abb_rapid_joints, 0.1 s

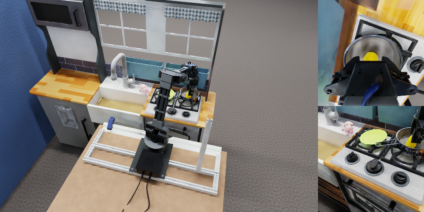R joints -13 24 -1 1 68 56, 372 -87 62, 2 0 -100, -94 -33 -2, 42. Camera -605 -182 895, 69 19 -70, 27 -96 0
MoveAbsJ [-12.7,23.6,-1.2,1.3,67.6,55.7], vmax, fine, tool0;
g_MoveTo 42.4;

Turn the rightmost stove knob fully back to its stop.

MoveAbsJ [-12.5,24.2,-0.7,1.3,67.4,55.8], vmax, fine, tool0;
g_MoveTo 43.9;
